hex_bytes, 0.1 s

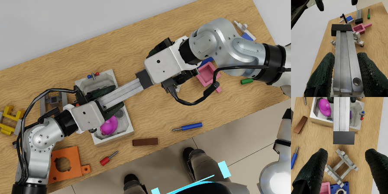R 27 715 251, -53 85 -5, -48 -25 84, 53. L -68 755 203, 75 32 57, 42 43 -80, 29. Camera 951, 0 97 26, 100 0 0

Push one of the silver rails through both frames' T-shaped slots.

7B47AC7E380C8D084B4AB80F8047FA7FB8298D4FFF
